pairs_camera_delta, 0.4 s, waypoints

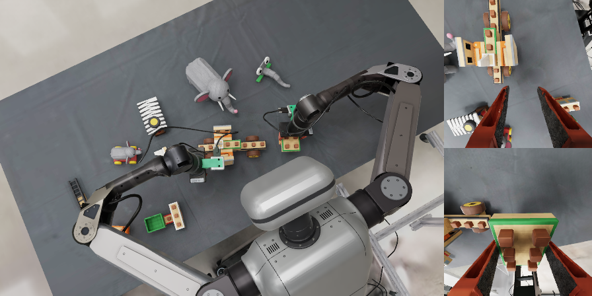R 241 -34 1194, -6 32 94, 100 -3 8, 63. L -61 61 1119, 25 13 96, 5 99 -15, 44. Camera 1281, 0 -21 -98

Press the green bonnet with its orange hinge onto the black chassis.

R: position x=-84 y=+2 z=-34 rotation rx=+1.0 ry=-0.8 rz=-5.0 grip=-12 | L: position x=+0 y=+0 z=+0 grip=+2
